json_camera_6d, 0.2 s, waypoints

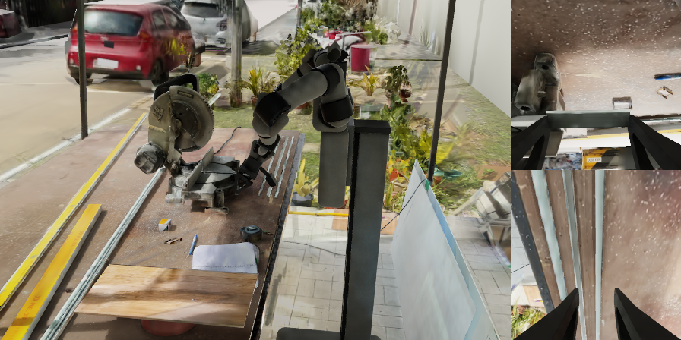R 75 -138 2491, 1 88 47, -99 -5 13, 29. L -62 63 1909, -50 79 35, -14 32 -94, 65. Camera 853, 0 -94 -34
{"right": {"position": [0.075, -0.138, 2.491], "rotation": [-0.144, 0.467, -0.873, -0.989, -0.055, 0.134], "gripper": 0.029}, "left": {"position": [-0.062, 0.063, 1.909], "rotation": [0.855, 0.517, 0.054, -0.138, 0.325, -0.936], "gripper": 0.065}}

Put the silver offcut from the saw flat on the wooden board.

{"right": {"position": [0.075, -0.138, 2.491], "rotation": [-0.143, 0.467, -0.873, -0.990, -0.055, 0.133], "gripper": 0.030}, "left": {"position": [-0.065, 0.065, 1.896], "rotation": [0.855, 0.515, 0.065, -0.131, 0.335, -0.933], "gripper": 0.025}}
